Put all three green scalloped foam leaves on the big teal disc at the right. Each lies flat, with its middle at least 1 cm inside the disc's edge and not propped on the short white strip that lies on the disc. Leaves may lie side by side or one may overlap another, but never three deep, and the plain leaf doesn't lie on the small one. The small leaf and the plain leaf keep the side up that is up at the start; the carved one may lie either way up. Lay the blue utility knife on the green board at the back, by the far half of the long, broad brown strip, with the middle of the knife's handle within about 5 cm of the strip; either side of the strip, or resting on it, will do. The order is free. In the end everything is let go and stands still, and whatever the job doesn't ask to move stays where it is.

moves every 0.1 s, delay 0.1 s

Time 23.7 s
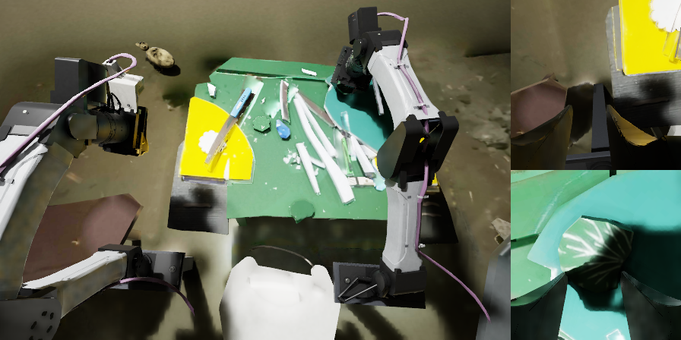C572 R569675372518590541593498462053 L432644311509590542598500480033

R500496498
R500496498
R500496498
R500496498
R500496498
R500496498
R500496498
R500498499500500501518
R500500500500500500518
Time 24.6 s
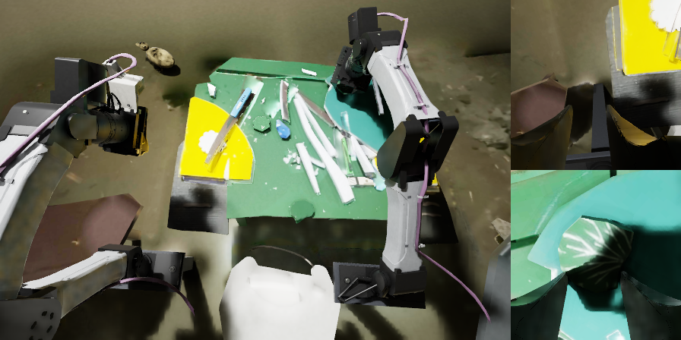C572 R569675372518590540593498463053 L432644311509590542598500480033

R500500500500500500515
hold
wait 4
R500489501502500501510
R499478502504500501510
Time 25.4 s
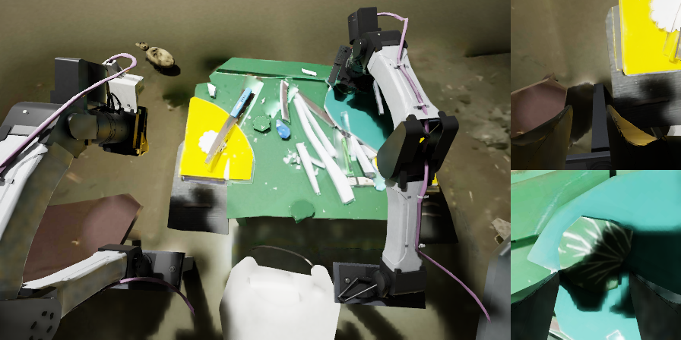C572 R569675372518590540593498462071 L432644311509590542598500480033

R491459499507495501506
R482440496509489501500
R460437484508473500500
R440442474506459500500
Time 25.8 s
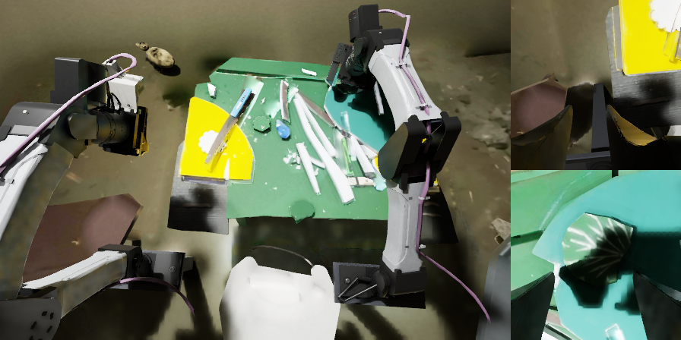C572 R566668371516588544595498470079 L432644311509590542598500480033

R430458469502448499500
R431473467499444498500
R438484468498442497500
R443485468498442497500
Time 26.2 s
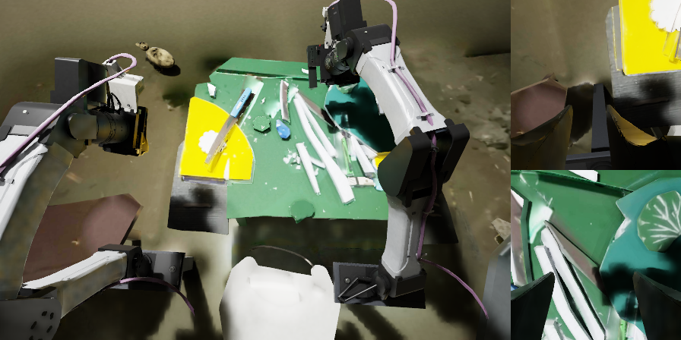C572 R547661364497588547599496515079 L432644311509590542598500480033

R443482467499441498500
R440479468501440499500
R432478470502440501500
R427482471502440502500
